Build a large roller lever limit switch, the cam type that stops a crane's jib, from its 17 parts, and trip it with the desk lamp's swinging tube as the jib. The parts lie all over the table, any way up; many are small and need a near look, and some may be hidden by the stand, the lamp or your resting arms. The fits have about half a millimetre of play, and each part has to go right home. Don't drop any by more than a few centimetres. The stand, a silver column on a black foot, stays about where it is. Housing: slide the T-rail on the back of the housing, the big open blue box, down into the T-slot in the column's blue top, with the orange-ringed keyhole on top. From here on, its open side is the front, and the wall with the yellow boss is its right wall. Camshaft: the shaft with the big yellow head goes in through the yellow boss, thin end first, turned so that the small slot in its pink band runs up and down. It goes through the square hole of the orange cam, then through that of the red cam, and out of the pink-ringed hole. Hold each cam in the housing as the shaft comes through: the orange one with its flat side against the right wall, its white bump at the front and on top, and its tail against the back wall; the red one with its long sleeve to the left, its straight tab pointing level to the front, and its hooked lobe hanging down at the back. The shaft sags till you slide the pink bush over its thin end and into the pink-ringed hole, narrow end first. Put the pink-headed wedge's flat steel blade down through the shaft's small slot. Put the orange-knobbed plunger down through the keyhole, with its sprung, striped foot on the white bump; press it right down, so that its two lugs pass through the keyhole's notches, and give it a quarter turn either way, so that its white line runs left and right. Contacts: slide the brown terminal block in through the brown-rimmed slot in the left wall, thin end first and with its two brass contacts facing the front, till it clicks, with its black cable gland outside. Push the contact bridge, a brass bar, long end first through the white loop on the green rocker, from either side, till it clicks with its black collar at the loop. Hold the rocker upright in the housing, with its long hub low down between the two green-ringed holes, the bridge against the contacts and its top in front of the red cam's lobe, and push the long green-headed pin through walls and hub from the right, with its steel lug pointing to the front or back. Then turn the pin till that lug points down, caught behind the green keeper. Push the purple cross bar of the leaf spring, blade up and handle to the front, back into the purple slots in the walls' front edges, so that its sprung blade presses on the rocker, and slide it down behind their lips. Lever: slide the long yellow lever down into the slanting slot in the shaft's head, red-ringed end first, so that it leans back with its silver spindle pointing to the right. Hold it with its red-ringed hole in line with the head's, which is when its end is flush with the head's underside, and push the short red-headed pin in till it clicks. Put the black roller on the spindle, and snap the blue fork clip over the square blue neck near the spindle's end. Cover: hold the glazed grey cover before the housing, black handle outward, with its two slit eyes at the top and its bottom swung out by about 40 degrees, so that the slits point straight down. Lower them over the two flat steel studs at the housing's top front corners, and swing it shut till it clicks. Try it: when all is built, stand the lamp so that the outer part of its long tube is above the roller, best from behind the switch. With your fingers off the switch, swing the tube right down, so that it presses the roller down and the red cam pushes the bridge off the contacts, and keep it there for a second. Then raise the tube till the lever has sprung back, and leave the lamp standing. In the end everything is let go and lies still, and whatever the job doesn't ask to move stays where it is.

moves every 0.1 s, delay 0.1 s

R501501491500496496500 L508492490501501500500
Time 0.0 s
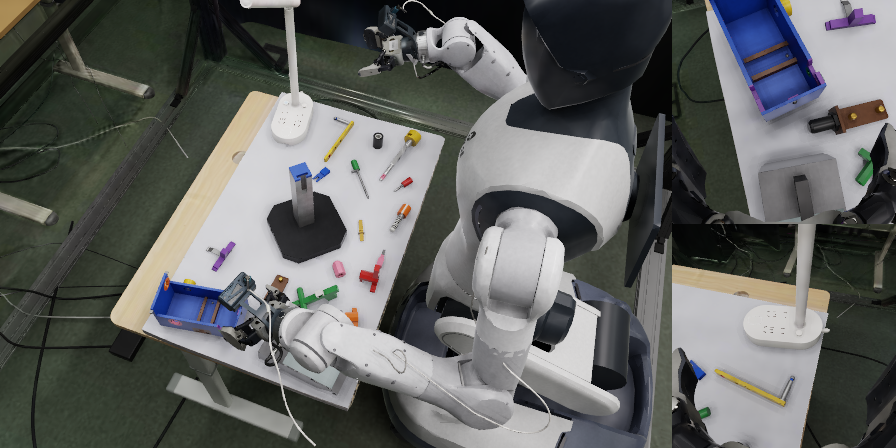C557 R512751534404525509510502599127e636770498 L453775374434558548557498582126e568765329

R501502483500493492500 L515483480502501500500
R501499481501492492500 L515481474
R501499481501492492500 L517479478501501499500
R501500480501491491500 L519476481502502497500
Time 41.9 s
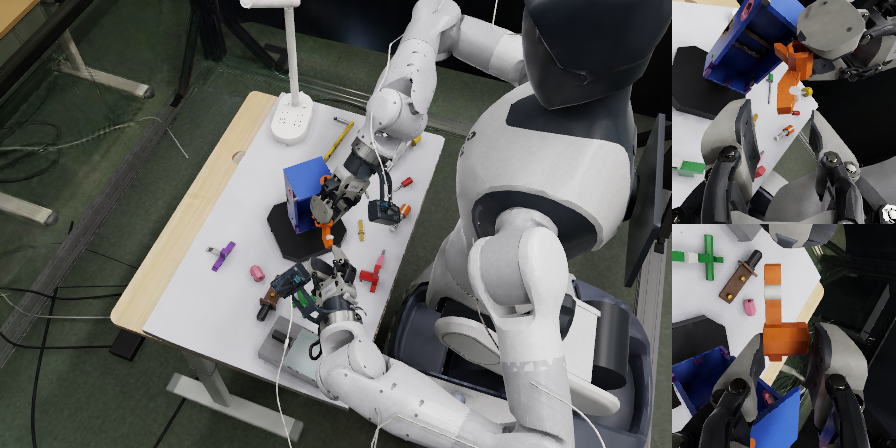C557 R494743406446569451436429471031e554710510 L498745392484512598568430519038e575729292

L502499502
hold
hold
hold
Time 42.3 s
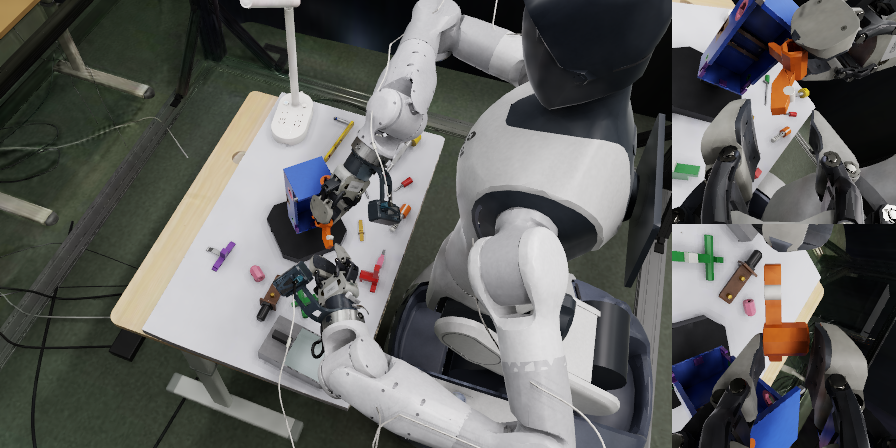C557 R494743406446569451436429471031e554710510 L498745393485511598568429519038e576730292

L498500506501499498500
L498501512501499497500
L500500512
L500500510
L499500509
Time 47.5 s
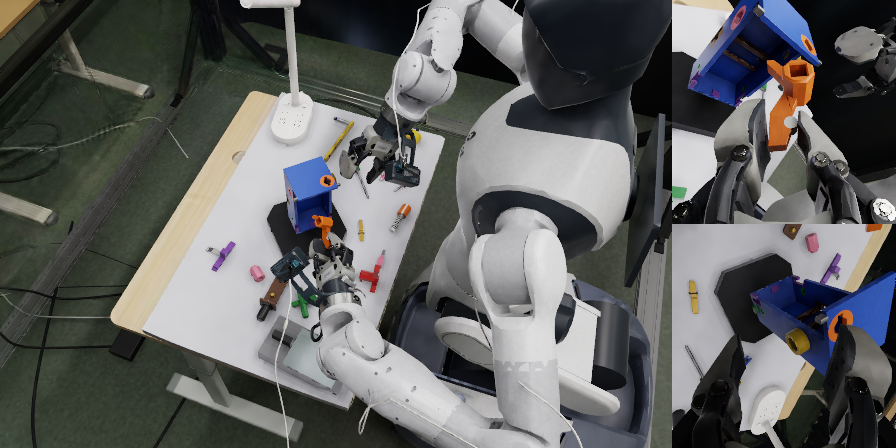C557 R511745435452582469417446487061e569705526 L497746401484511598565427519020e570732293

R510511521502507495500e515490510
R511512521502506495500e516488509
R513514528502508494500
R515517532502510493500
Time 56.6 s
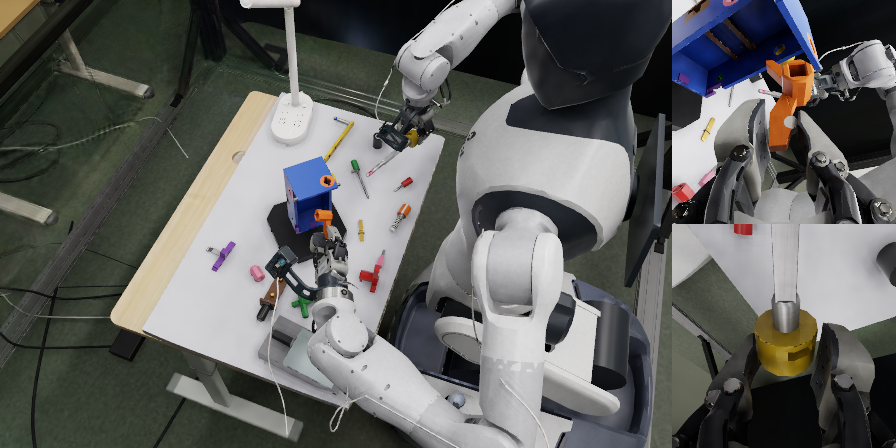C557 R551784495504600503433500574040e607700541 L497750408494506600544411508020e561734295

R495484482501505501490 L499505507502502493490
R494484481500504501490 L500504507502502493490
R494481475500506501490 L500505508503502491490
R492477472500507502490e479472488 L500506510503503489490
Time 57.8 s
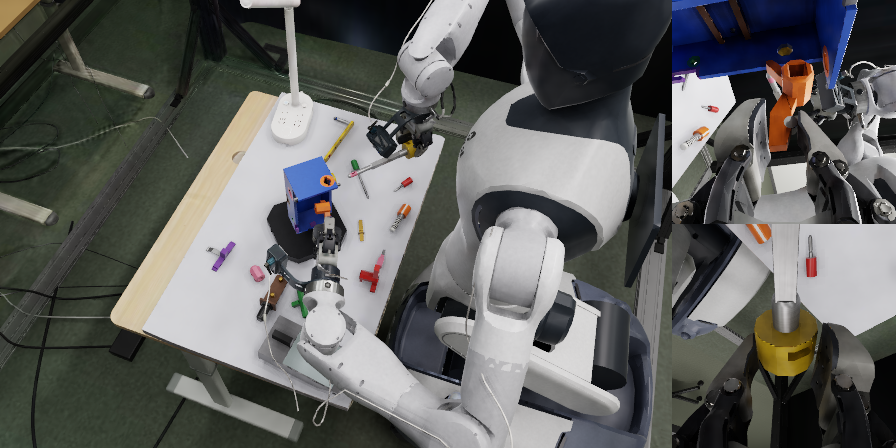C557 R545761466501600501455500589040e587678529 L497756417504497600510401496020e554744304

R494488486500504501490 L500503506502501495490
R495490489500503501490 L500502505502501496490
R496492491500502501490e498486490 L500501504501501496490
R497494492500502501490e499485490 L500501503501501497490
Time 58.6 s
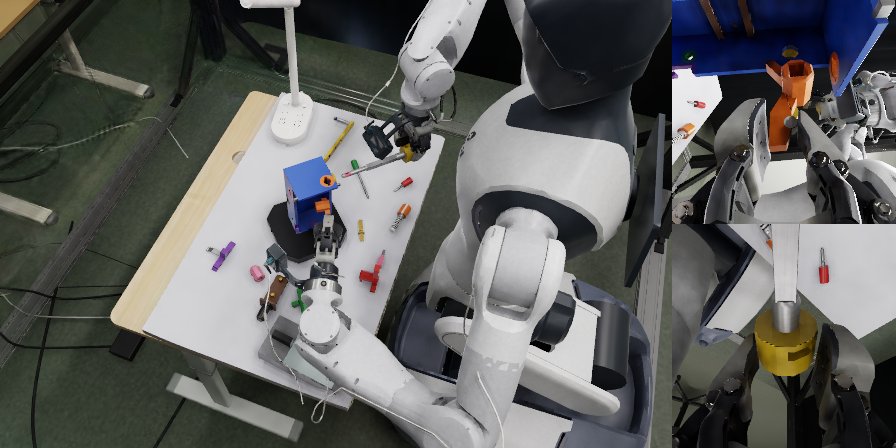C557 R543756460500600500459500591040e584672524 L497757419506494600502400494020e552747307

R495501498e498492494
R494501497e497491492
R494500500
R497500500
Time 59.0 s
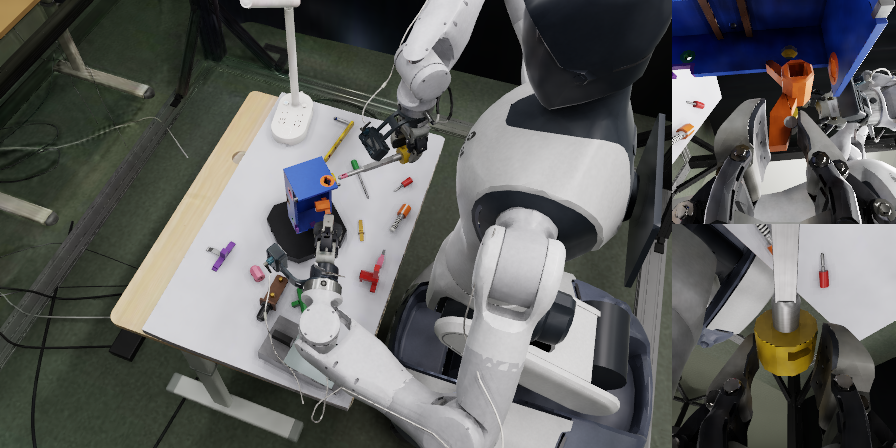C557 R541756459500600500459500591040e583670522 L497757420506494600502400494020e552747307

hold
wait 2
L498500507500498500490
L497500513500495500490
L498500517501494500490
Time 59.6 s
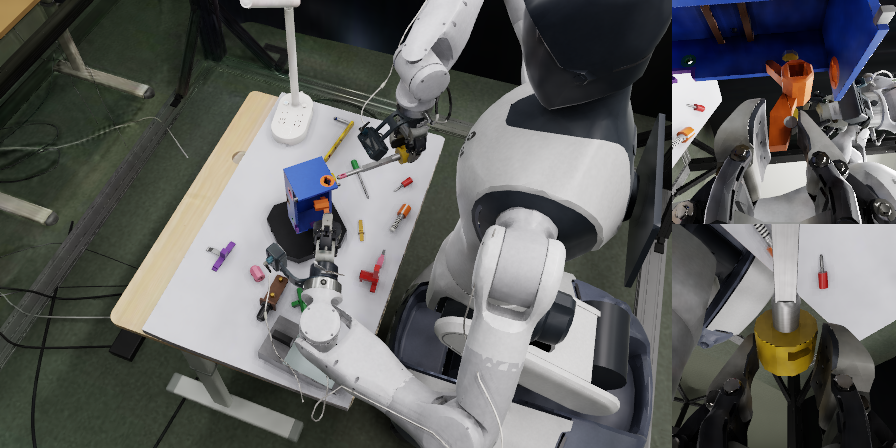C557 R541756459500600500460500591040e582669522 L496757421504494600502400494020e553748307

L499500517501494500490
L500500510500497499490
L501499509500497500490
L500500510500495500490
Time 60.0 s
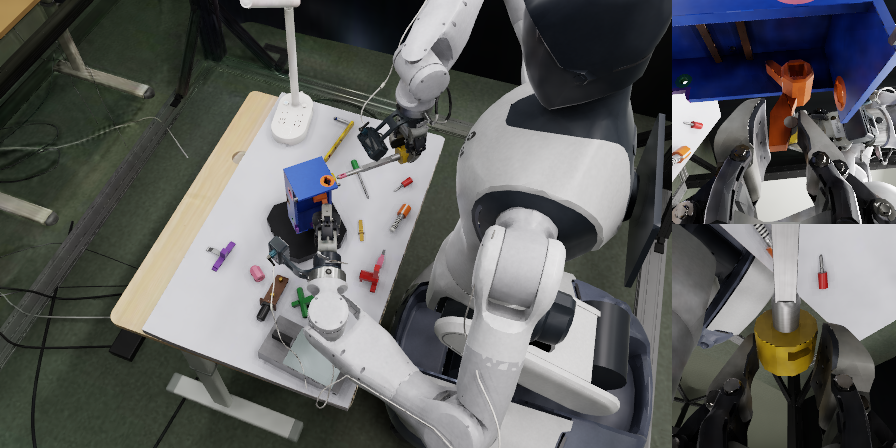C557 R541756459500600500460500591040e582669522 L495757427496493600503400493020e554750310

L502500510500496499490
L502501506
L501500505500498500490
L500500506500497500490
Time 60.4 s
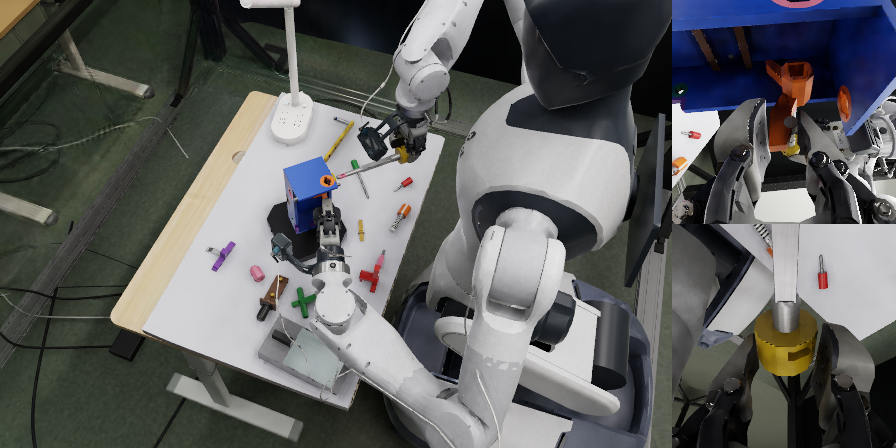C557 R541756459500600500460500591040e582669522 L496757430492493599502400493020e555752311

L501500507500497500490
L501501507500497500490
L501501506
L501501504
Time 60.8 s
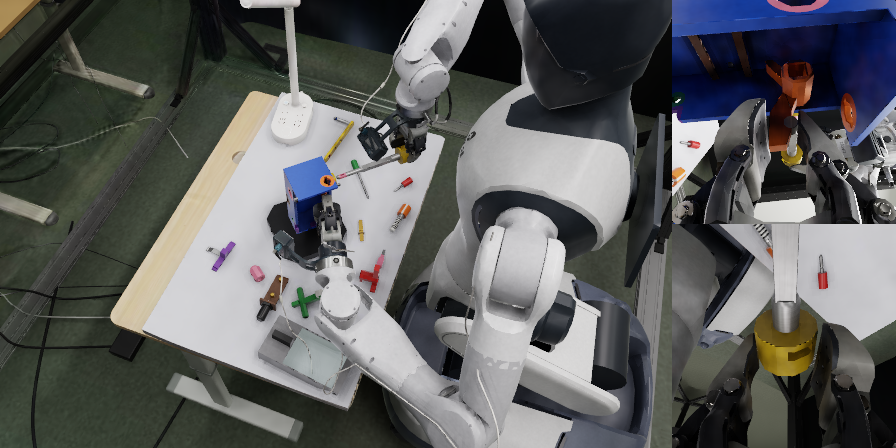C557 R541756459500600500460500591040e582669522 L495757432488493599503400493020e556753312

L500500501
hold
hold
L500500502500498500490
L501500505
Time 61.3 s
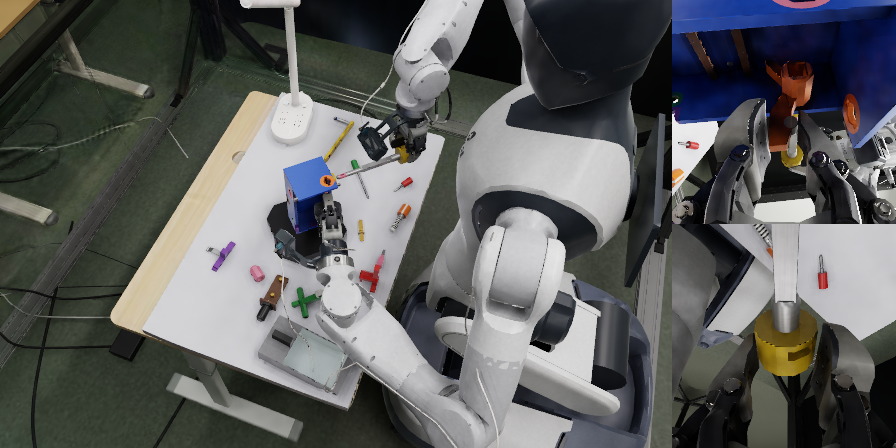C557 R541756459500600500460500591040e582669522 L495757433487493599503400493020e557754313

L503500506500498500490
L502500504
hold
hold
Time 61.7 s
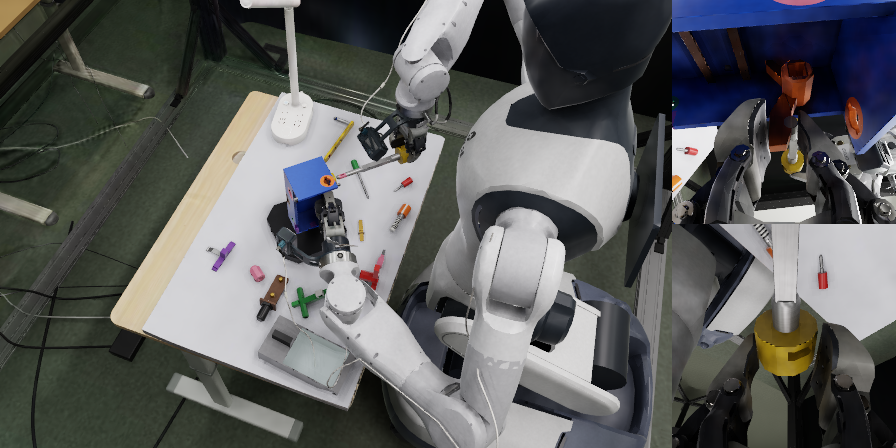C557 R541756459500600500460500591040e582669521 L496757435485492599503400493020e557754313

hold
R497500500
R495500499
R494500498
R493500497
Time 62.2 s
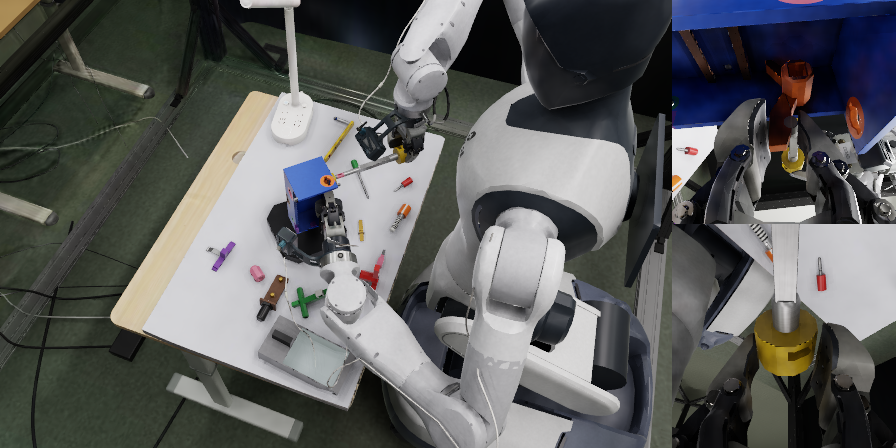C557 R539756459500600500460499592040e581669521 L496757435485493599503400493020e557754313

R492500496
R492500496
R493499496
R493499496e496494493
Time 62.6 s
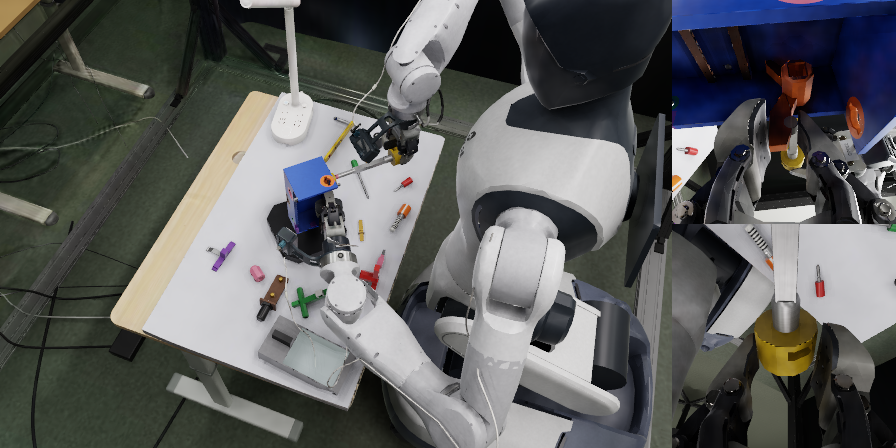C557 R536756458500600501460499592040e579669519 L496757435485493599503400493020e557754313

R495500496e497494493
R496500499
R497499499
R497499498
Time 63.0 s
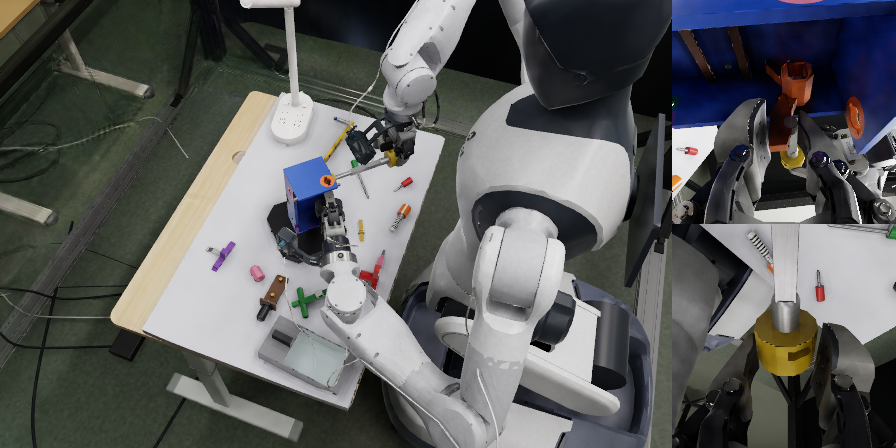C557 R534756457500600500460499592040e578668517 L496757435485493599503400493020e557754313

R497500498
R497500498
R497499498
R497499498
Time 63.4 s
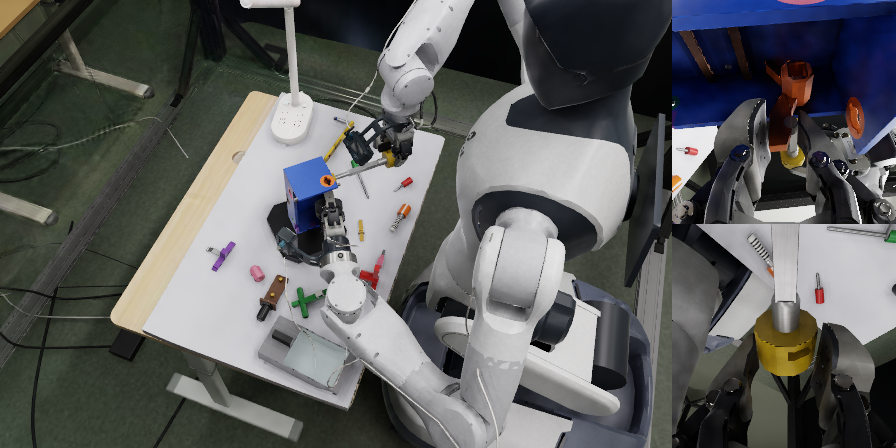C557 R533756456500600501460499592040e577668516 L496757435485493599503400493020e557754313

R495500498
R494500497
R493499497e497495493
R493499496e497495493
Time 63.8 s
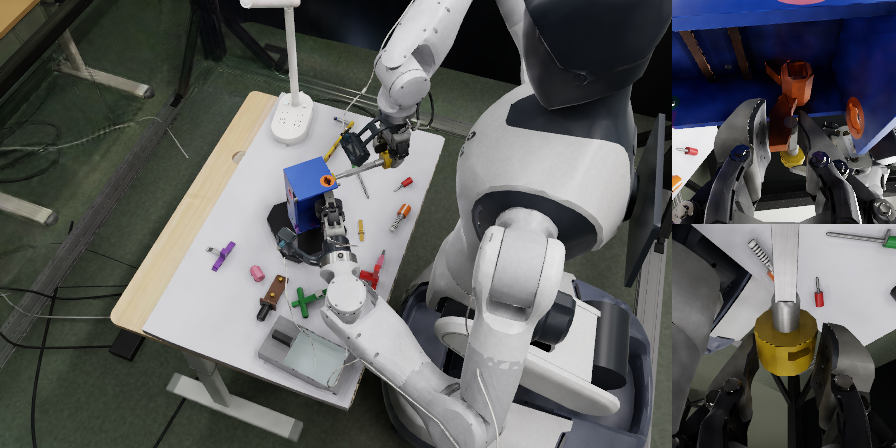C557 R531756455500600500460500592040e576667515 L496757435485493599503400493020e557754313

R495499499
R495500498
R494500497
R496500498
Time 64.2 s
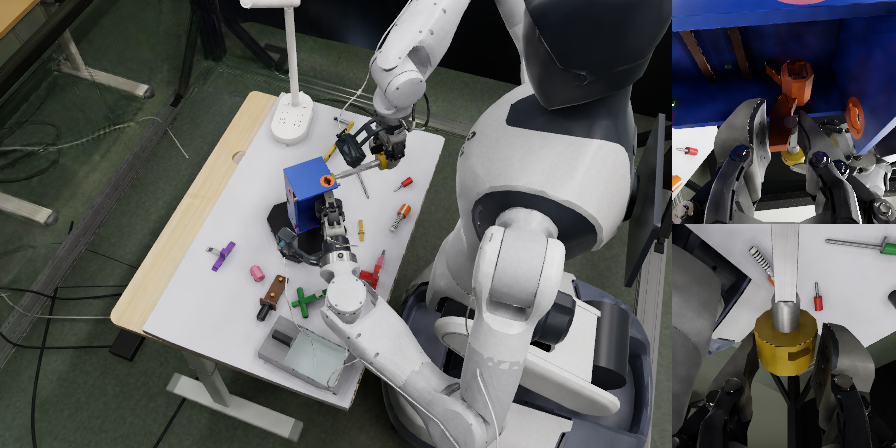C557 R529756454500600501460499592040e574666513 L496757435485493599503400493020e557754313

hold
hold
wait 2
L500500500500500500514
L500500500500500500509
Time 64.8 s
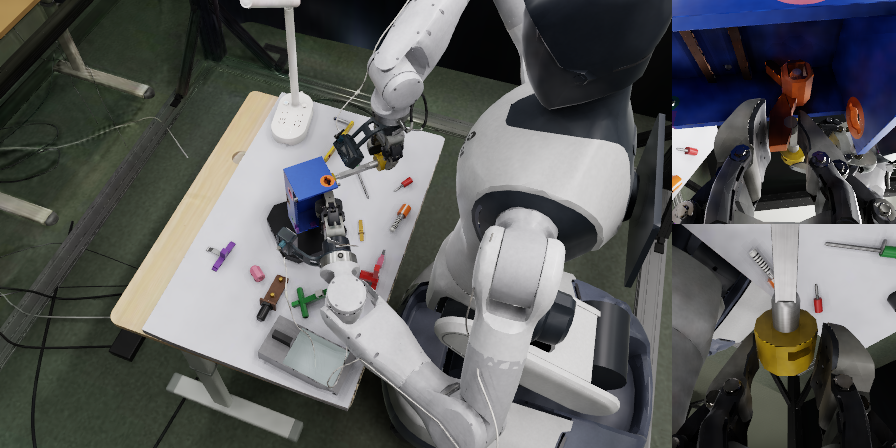C557 R528756454500600500460499592040e574666513 L496757435485493599503400493020e557754313

L500500500500500500507
hold
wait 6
L501501487
L503502475
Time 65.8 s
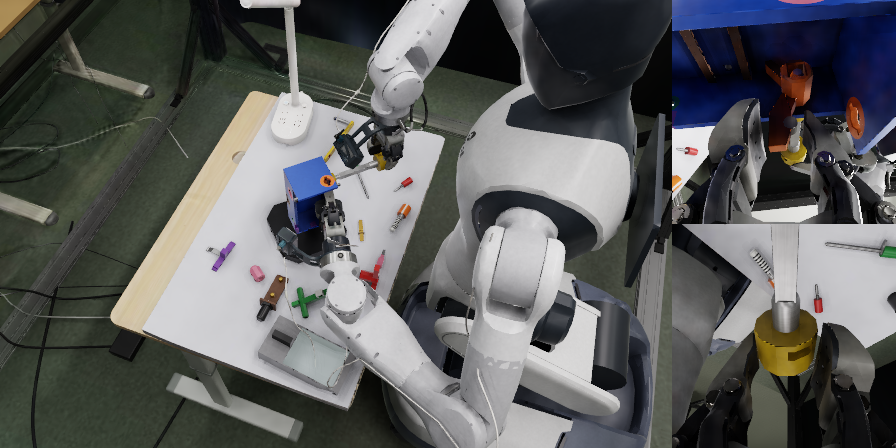C557 R528756454500600500460500592040e574667513 L496757434485492599503400493028e557754313

L505507477497505506508
L507509487494510513508
L505510491493511516506
L505509492494511515500
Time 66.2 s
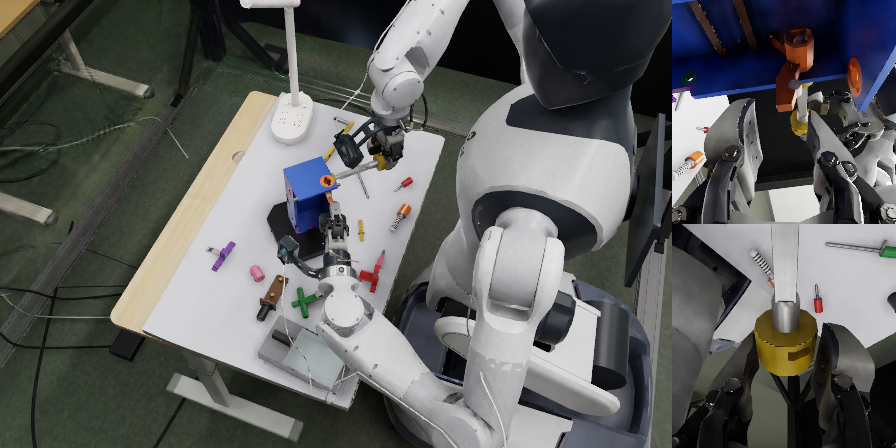C557 R528756454500600500460500592040e574667513 L500760427498497600517401497035e556749308

L506510492493511515500
L506510492493511515500
L506509492493511515500
L506509492493511516500
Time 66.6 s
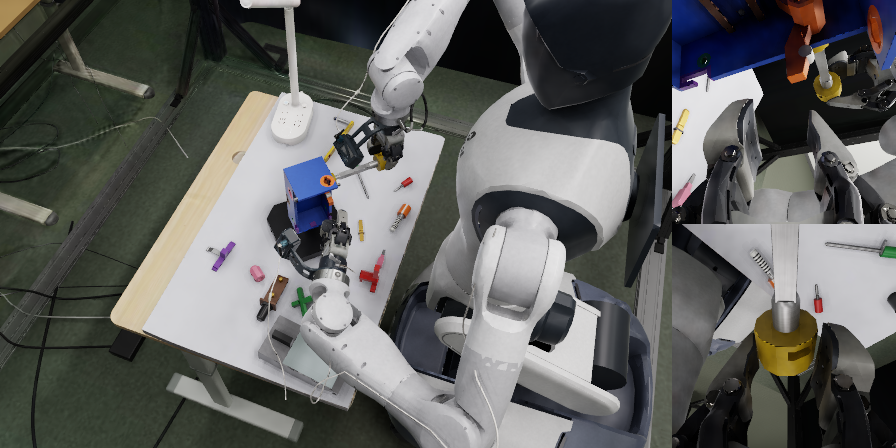C557 R528756454500600500460500592040e574667513 L503763424512506599535406501035e551747307

L506509491494511516500
L506509491494511515500
L506510491493511515500
L507509492493511516500
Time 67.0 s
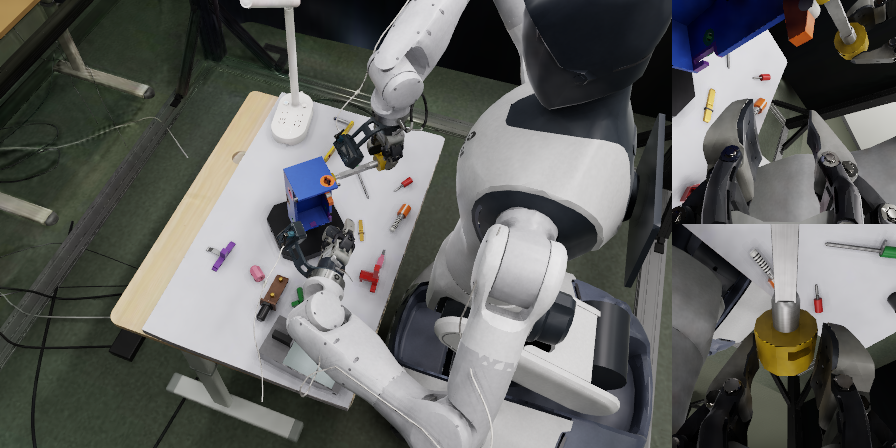C557 R528756454500600500460500592040e574667513 L507767421525519595555417502035e547744307

L507509492493510516500
L508508492493510516500
L508508491493510516500
L508509491493511516500
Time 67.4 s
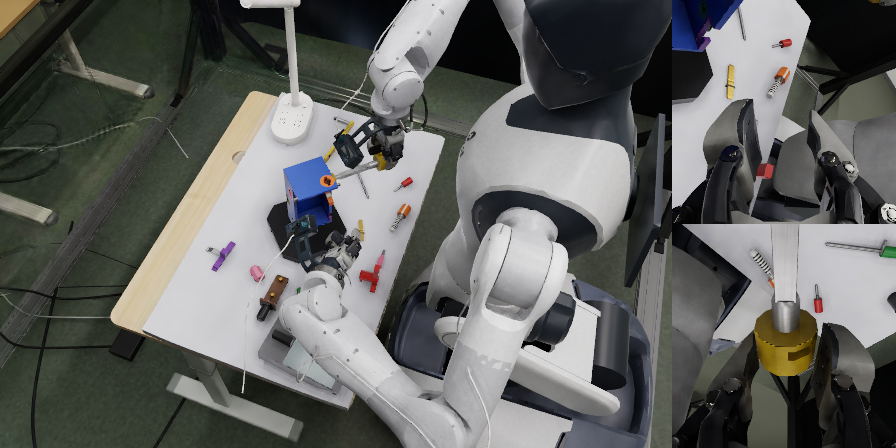C557 R528756454500600500460500592040e574667513 L510772418533535588573431500035e544742306

L508509491493510516500e498498499
L508508492493510516500e499498499
L509508492493510516500
L509508492493510516500
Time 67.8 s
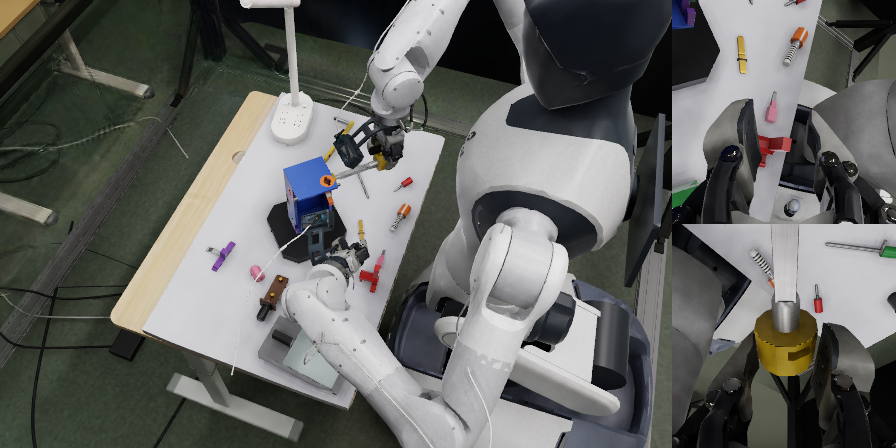C557 R528756454500600500460500592040e574667513 L514776414535552578586450495035e543740305

L510509491492509516500
L510509491492509516500
L511510490492510516500
L511510490492510516500
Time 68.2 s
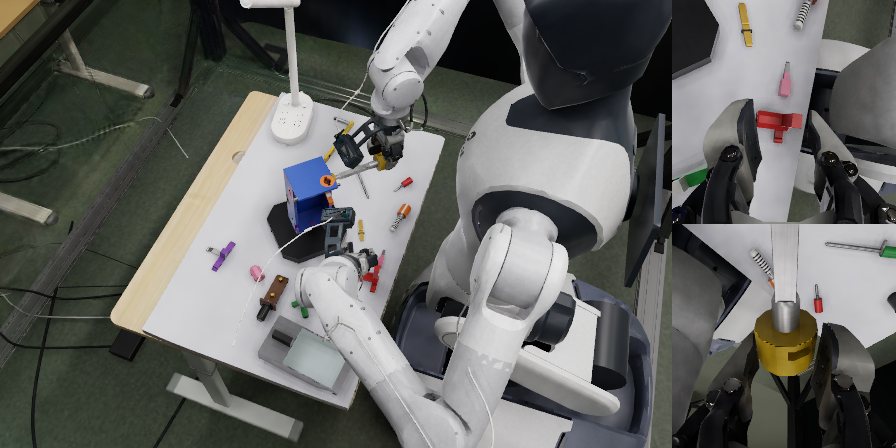C557 R528756454500600500460500592040e574667513 L518781410529570565595473486035e543739304

L511509491492508514500
L510508492494507512500
L508507494495506510500
L505503497497503505500
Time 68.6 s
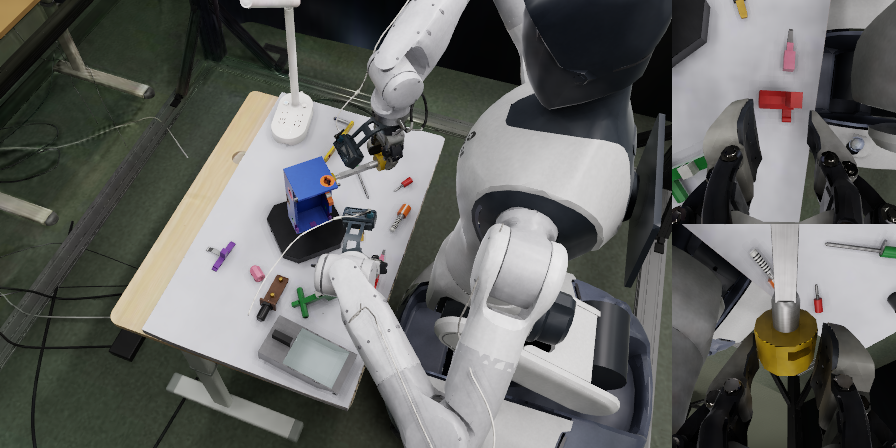C557 R528756454500600500460500592040e574667513 L520784407522580556597488479035e544738303

L504503497498502504500
L503504496497502505500e498493496
L505504496497503505500e497492496
L504504496497503506500
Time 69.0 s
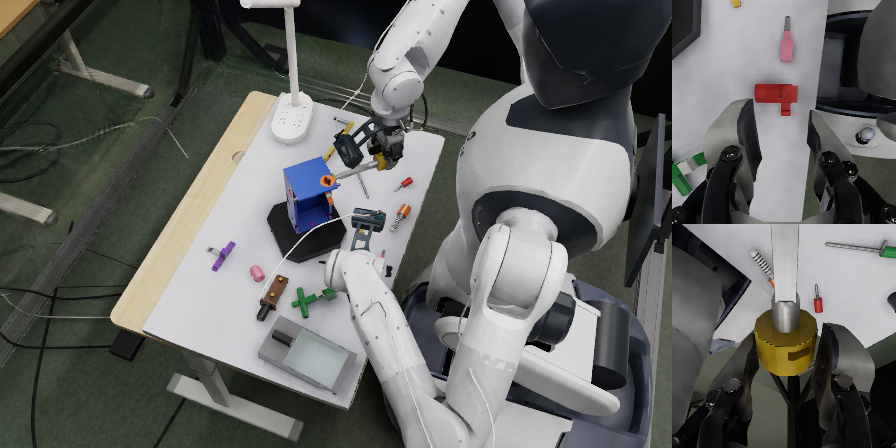C557 R528756454500600500460500592040e574667513 L522786405518584552597495475035e544737302

L504504496497503506500
L504503496497503504500
L502502497
L500500499
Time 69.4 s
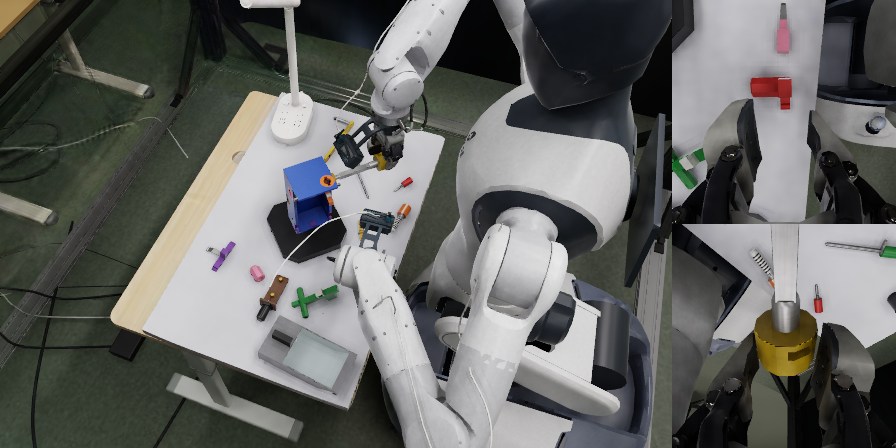C557 R528756454500600500460500592040e574667513 L524787404515586548596499472035e544736301

hold
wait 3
L502508504500499500492
L503517508500499500492
L506520511500500499494
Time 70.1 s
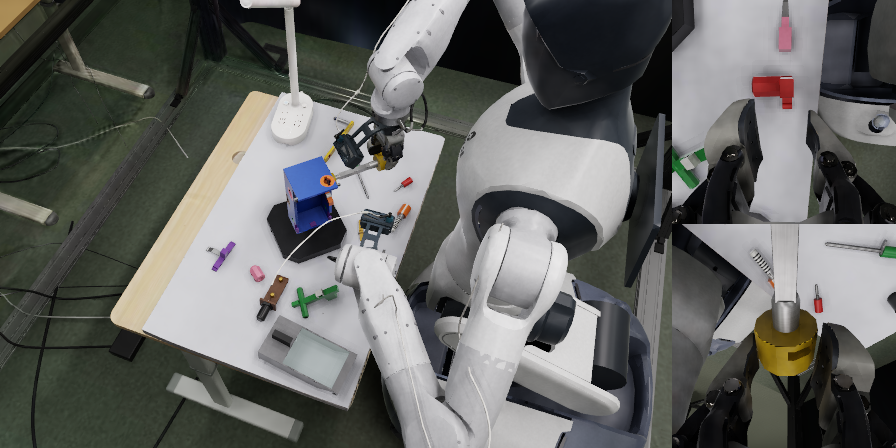C557 R528756454500600500460500592040e574667513 L523789405513587548596500473031e544737302

L505518510
L504513508
L502510507
L502506505
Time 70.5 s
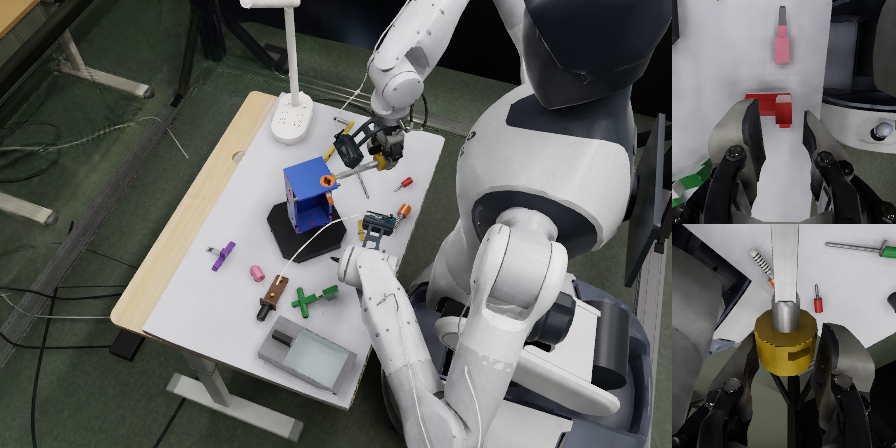C557 R528756454500600500460500592040e574667513 L525796409514587547596500473028e545742306

L501504504e497499500
L500502502e497497499
L499502500
L499501500500500500472
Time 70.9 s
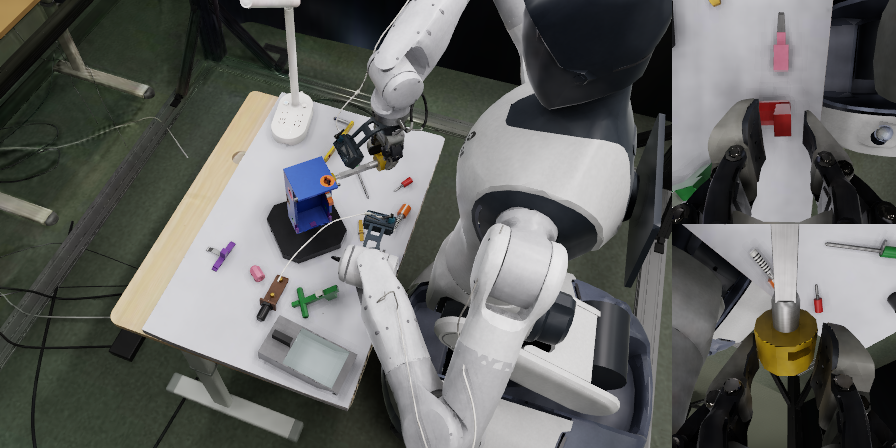C557 R528756454500600500460500592040e574667513 L525797410514587548596499472028e545743306

L499500500500500500472
L500500500501500500483
L500500500501500500489
L499500500500499500489
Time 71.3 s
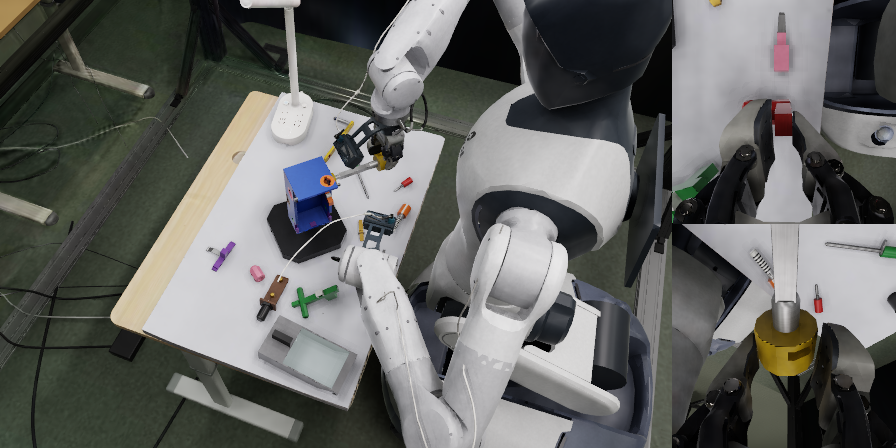C557 R528756454500600500460500592040e574667513 L525797410514586548596500472012e545743306

L499500500500499500489
L499496500
L499493500
L499483500
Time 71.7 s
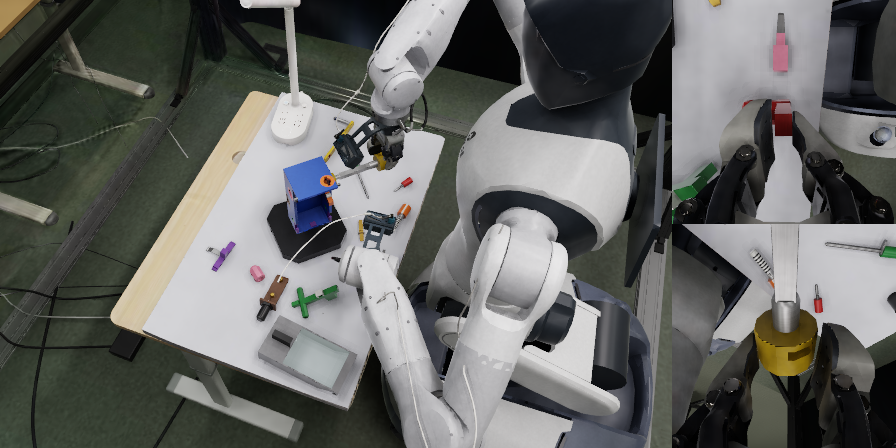C557 R528756454500600500460500592040e574667513 L526796410514586548596499473012e545742306

L498475500
L497482501
L497493500
hold
